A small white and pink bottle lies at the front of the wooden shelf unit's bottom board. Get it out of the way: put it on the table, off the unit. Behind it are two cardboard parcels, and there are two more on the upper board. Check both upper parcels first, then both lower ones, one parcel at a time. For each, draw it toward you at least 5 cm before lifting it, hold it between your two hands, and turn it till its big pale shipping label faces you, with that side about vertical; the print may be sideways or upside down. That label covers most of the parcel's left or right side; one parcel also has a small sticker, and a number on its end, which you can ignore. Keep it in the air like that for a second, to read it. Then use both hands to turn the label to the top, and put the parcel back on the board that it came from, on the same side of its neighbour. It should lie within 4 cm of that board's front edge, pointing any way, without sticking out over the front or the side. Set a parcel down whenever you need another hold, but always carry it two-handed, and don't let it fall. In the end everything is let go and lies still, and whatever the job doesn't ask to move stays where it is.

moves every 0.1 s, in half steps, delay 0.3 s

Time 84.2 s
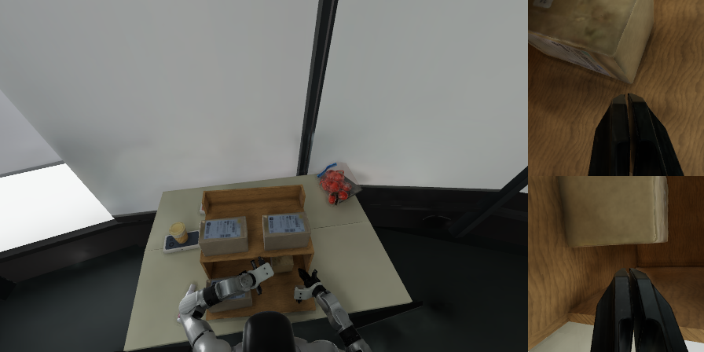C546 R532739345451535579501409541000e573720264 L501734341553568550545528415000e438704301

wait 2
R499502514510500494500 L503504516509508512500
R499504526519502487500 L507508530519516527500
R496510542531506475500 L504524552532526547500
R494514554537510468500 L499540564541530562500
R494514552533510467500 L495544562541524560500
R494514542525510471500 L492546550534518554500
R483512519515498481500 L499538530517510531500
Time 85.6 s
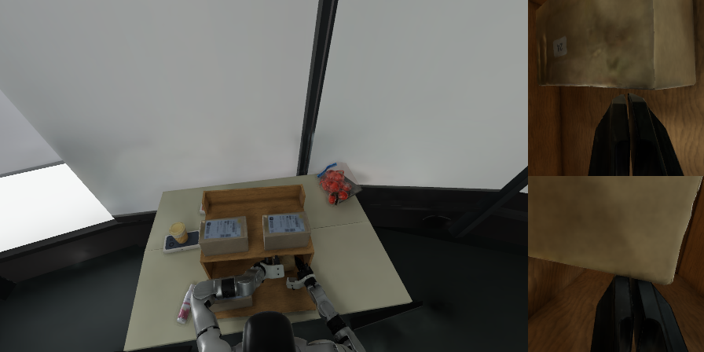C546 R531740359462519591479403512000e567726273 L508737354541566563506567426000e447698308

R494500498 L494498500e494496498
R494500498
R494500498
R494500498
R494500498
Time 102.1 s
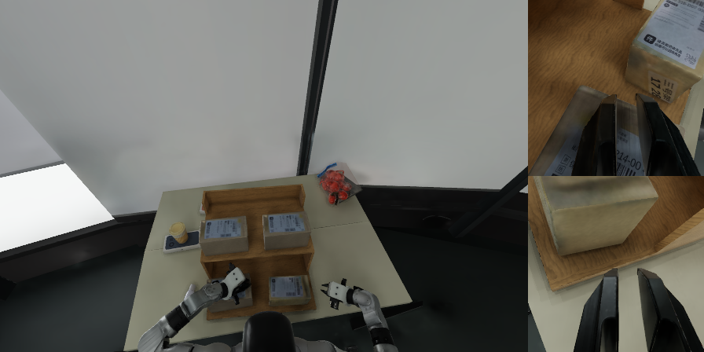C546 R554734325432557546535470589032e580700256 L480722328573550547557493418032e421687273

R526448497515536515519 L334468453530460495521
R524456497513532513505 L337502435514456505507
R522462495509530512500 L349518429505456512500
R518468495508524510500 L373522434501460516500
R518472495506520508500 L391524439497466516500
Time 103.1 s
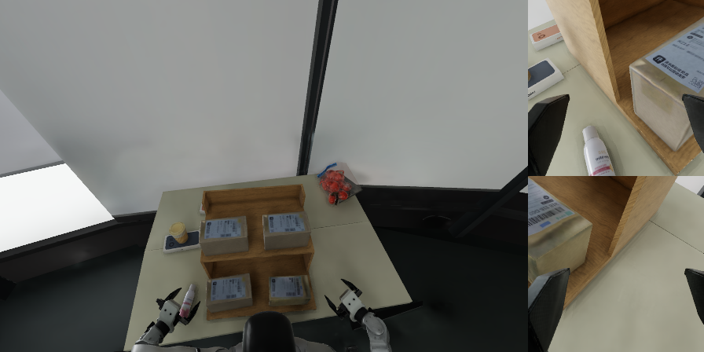C546 R561720321449535579575473561080e573701238 L428717313540530587588515454081e425670264

R508496502 L491512484492498504500
R508496502 L491512486492498504500
R510498502 L493514486490498504500
R508498500 L495512488492498504500
R506500500 L496508492
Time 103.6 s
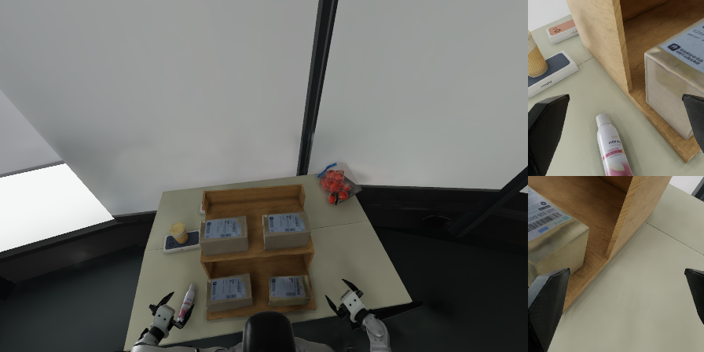C546 R561720321450535579576473559080e572701237 L425717312537530588589517457081e424672264

R504500500 L500504496e500498490
Le500498490
L498506494
L496508494
hold
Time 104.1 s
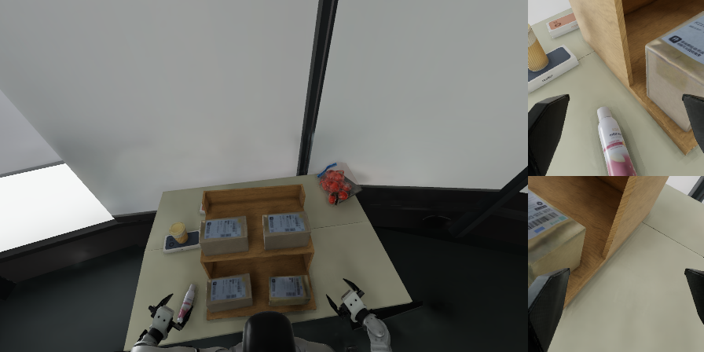C546 R562719321451534580576472559080e572701237 L424718311536533588589517457081e424671263

L500496504
hold
hold
hold
hold
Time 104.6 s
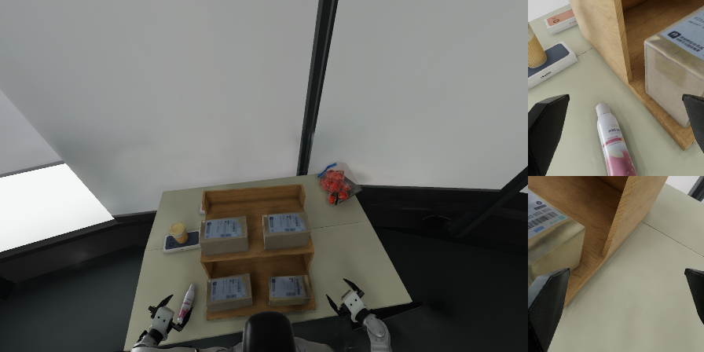C546 R562719321451534580576472558080e572701237 L424719310535534587589517457081e424671263

hold
hold
hold
hold
hold
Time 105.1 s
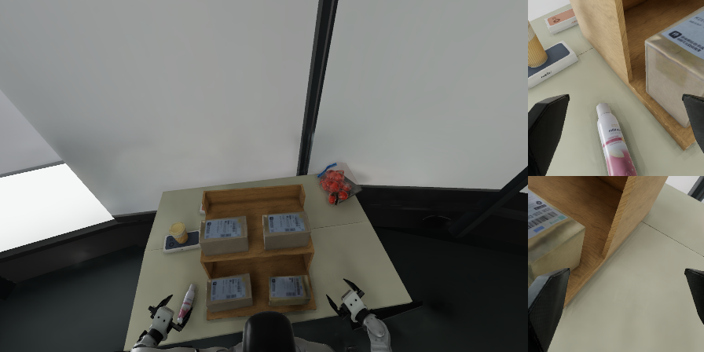C546 R562719321451534580576472558080e572701237 L424719310535534587589517458081e424671263

hold
hold
hold
hold
hold
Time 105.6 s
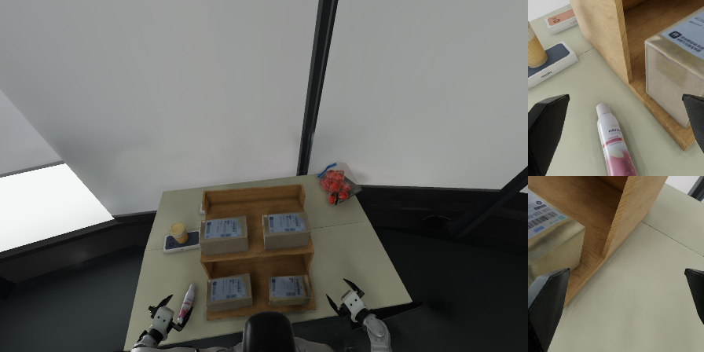C546 R562719321451534580576472558080e572701237 L424719310535534587589517458081e424671263

done
